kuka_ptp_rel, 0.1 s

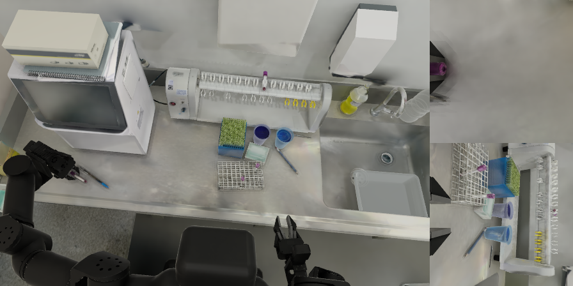R joints 10 -85 70 -140 -28 -30 -63, 257 -224 115, 95 16 -27, 17 -99 0, 29. L joints -34 69 -38 -53 157 47 73, 380 591 14, -1 -5 -100, 91 -40 1, 14. Camera 62 6 1159, 41 3 -91, 9 -100 1

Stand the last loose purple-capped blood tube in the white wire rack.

R: GRIP(30.1)
L: PTP_REL {A1 4.05, A2 5.61, A3 0.70, A4 -8.75, A5 0.50, A6 -2.33, A7 -4.17}
L: GRIP(0.0)
